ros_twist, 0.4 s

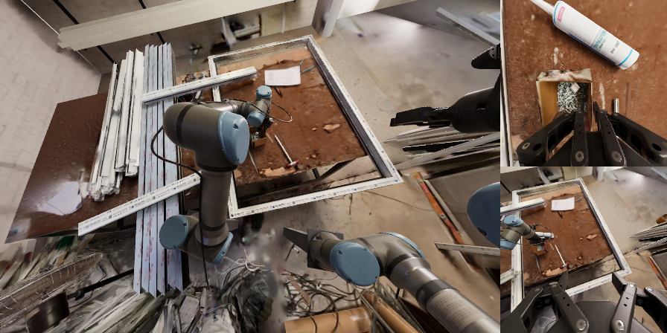R 379 -368 568, 48 0 -87, 2 -100 1, 87. L 654 51 91, 0 0 -100, 47 -88 0, 20. Camera 84 -5 904, 35 12 -93, 14 -99 -8

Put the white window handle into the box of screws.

right_twist: {linear: {x: 0.000, y: 0.000, z: 0.000}, angular: {x: 0.00, y: 0.00, z: 0.00}}
right_gripper: {position: 0.087}
left_twist: {linear: {x: -0.028, y: 0.182, z: 0.095}, angular: {x: 0.03, y: -0.03, z: 0.25}}
left_gripper: {position: 0.031}
